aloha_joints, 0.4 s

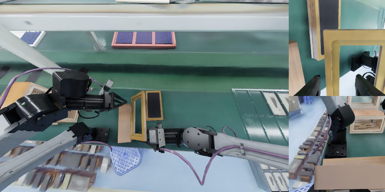R joints 81 71 15 46 -13 -2, 15 27 191, -8 98 -16, 100 8 -1, 23. L joints -34 48 40 -40 31 -54, 153 125 207, 19 -74 -64, 6 -64 76, 35. Camera 57 9 568, 35 4 -94, 5 -100 -2
[-0.592, 0.845, 0.703, -0.702, 0.537, -0.944, 0.39, 1.419, 1.234, 0.264, 0.812, -0.234, -0.034, 0.25]

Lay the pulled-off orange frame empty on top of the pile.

[-0.688, 0.868, 0.607, -0.546, 0.466, -1.023, 0.40, 1.419, 1.234, 0.264, 0.812, -0.234, -0.034, 0.00]
